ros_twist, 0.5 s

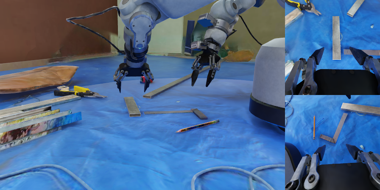R 221 79 92, 13 48 -87, 86 -50 -14, 70. L 409 237 80, 34 -46 -82, -81 -58 0, 81. Camera -7 979 266, 44 -87 -23, -89 -45 0

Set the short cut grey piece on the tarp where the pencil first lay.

right_twist: {linear: {x: 0.029, y: -0.099, z: 0.006}, angular: {x: -0.18, y: -0.05, z: 0.02}}
right_gripper: {position: 0.070}
left_twist: {linear: {x: 0.001, y: 0.000, z: 0.001}, angular: {x: 0.00, y: 0.00, z: 0.00}}
left_gripper: {position: 0.080}
